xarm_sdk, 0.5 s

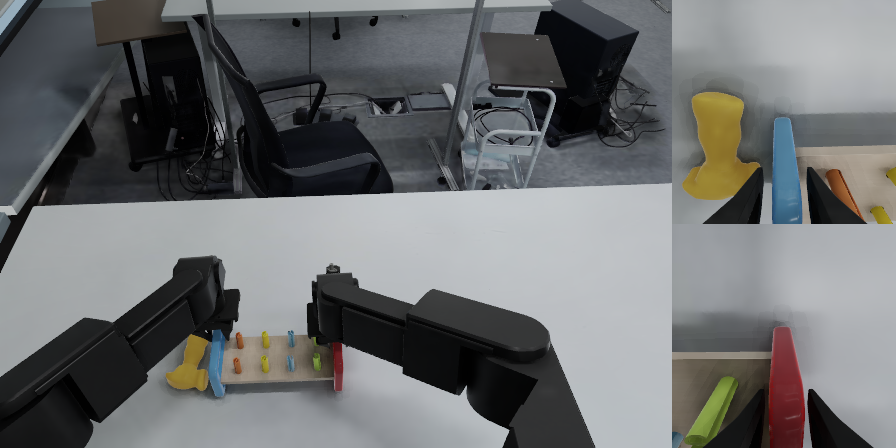R 529 -65 70, 5 -4 -100, 1 -100 4, 29. L 549 156 74, -7 -5 -100, 2 -100 4, 29. Camera 38 -31 910, 69 -4 -73, -5 -100 1
right.set_servo_cartesian([528.7, -64.7, 69.7, 177.9, -2.6, 0.8])
right.set_gripper_position(245)
left.set_servo_cartesian([549.2, 156.1, 74.5, 177.5, 3.9, 1.0])
left.set_gripper_position(247)

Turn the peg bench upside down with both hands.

right.set_servo_cartesian([521.2, -74.8, 143.4, 178.6, -8.2, 0.7])
right.set_gripper_position(256)
left.set_servo_cartesian([537.1, 166.2, 142.3, 178.4, -2.8, 1.2])
left.set_gripper_position(254)
